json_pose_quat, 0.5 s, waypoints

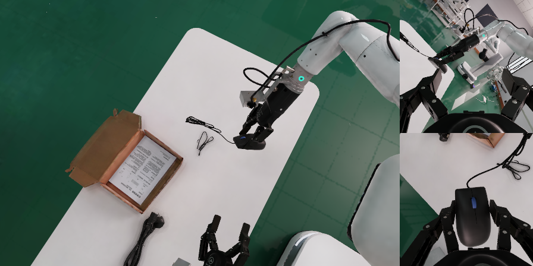R 455 -199 179, 14 65 -74, 59 -66 -47, 57. L 370 44 354, 24 -97 -1, -64 -16 75, 98. Camera 416 120 1191, 16 -24 -96, -83 -55 0
{"right": {"position": [0.455, -0.199, 0.179], "rotation": [0.313, -0.894, -0.269, -0.173], "gripper": 0.057}, "left": {"position": [0.370, 0.044, 0.354], "rotation": [0.625, 0.690, -0.168, 0.324], "gripper": 0.098}}

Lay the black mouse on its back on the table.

{"right": {"position": [0.434, -0.090, 0.262], "rotation": [0.540, -0.821, -0.078, -0.165], "gripper": 0.016}, "left": {"position": [0.371, 0.036, 0.295], "rotation": [0.689, 0.700, 0.018, 0.187], "gripper": 0.097}}
